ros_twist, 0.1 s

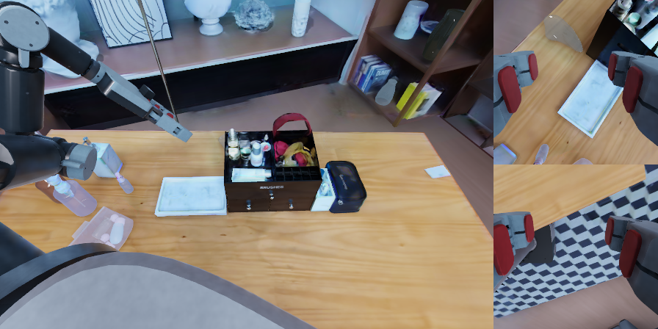R 335 -436 281, -2 -1 -100, -5 -100 1, 105. L 480 492 264, 43 -29 -85, -46 -88 7, 106. Base. Head 27 52. Camera 73 36 790, 55 28 -79, 45 -89 -1

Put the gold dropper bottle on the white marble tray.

right_twist: {linear: {x: 0.000, y: 0.000, z: 0.000}, angular: {x: 0.00, y: 0.00, z: 0.00}}
right_gripper: {position: 0.105}
left_twist: {linear: {x: 0.072, y: -0.230, z: -0.023}, angular: {x: 0.07, y: 0.34, z: 0.10}}
left_gripper: {position: 0.106}
cmd_vel: {linear: {x: 0.000, y: 0.000}, angular: {z: 0.00}}
head: {pan: 0.00, tilt: 0.00}
